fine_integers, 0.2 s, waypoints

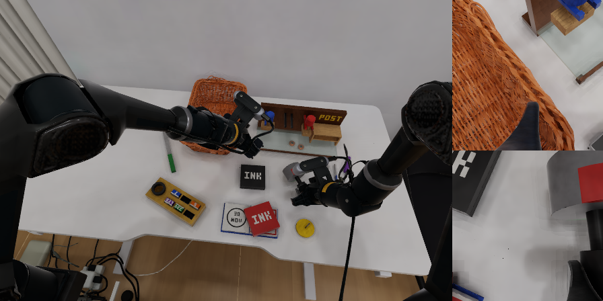R 310 -227 46, 45 22 -86, 45 -89 1, 26. L 420 -44 137, 58 -29 -76, -60 -78 -16, 77. Camera -1 -35 681, 55 6 -83, 10 -99 0
31008,-22700,4593,-28529,-6852,-7729,2565,41979,-4405,13651,26919,-10126,10643,7736

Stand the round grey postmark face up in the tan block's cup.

32309,-16799,10837,-25339,-12314,-10368,1336,36914,1560,15480,21363,-14911,10000,7680
